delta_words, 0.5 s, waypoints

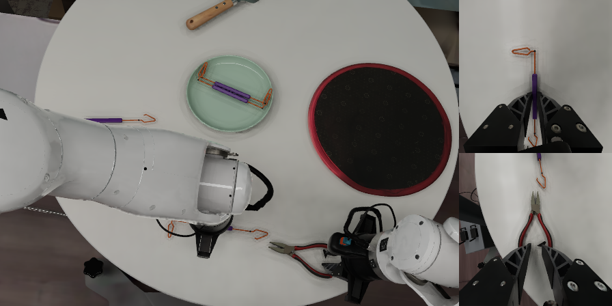R 220 842 123, -32 94 9, 28 0 96, 23. L 4 850 188, 0 100 0, 13 0 99, 7. Camera 865, 4 93 36, 100 -5 0

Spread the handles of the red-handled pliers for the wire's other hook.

R left 1 down 9 away 1 tipaway 0 close 1 L left 3 down 1 near 1 cw 8 close 7
